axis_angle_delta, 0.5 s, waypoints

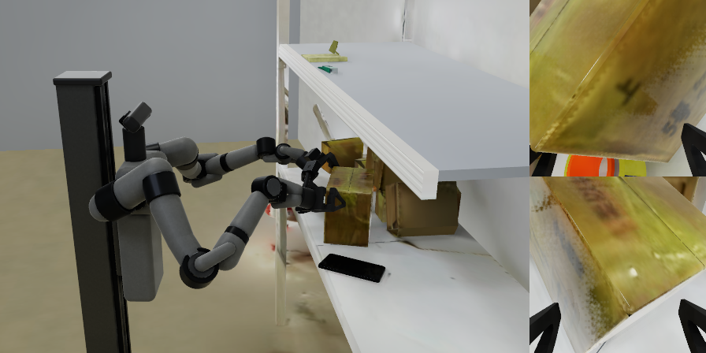R 577 20 122, 72 55 -42, 69 -65 33, 90. L 602 222 110, 74 -48 -48, -68 -48 -55, 89. Base. Camera 424 -1641 814, -2 94 -34, 100 2 0

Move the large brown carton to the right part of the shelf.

right position: 0.2 -0.2 -0.1; rotation: -0.80 -0.60 -0.01 0.5; gripper: 8.9
left position: 0.2 0.2 -0.1; rotation: 0.74 -0.56 0.37 0.8; gripper: 8.9
base: 0.0 0.0 0.0
